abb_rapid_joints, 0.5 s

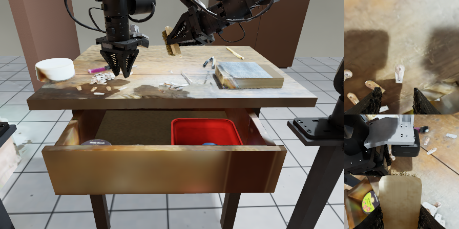R joints 51 84 42 9 -17 17, 223 -47 133, 29 81 -51, 76 -52 -38, 31. L joints -54 116 88 -62 0 -21, 227 93 48, 1 -1 -100, -55 -83 0, 33. Camera -409 1 279, 87 -7 -50, -6 -100 2
T_ROB_R: MoveAbsJ [51.2,83.7,42.3,9.4,-16.9,16.7], vmax, fine, tool0;
T_ROB_R: g_MoveTo 30.9;
T_ROB_L: MoveAbsJ [-53.5,115.9,88.2,-61.7,0.0,-20.8], vmax, fine, tool0;
T_ROB_L: g_MoveTo 33.0;

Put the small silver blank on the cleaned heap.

T_ROB_R: g_MoveTo 17.9;
T_ROB_L: MoveAbsJ [-53.3,118.1,84.7,-55.9,0.0,-19.9], vmax, fine, tool0;
T_ROB_L: g_MoveTo 33.7;
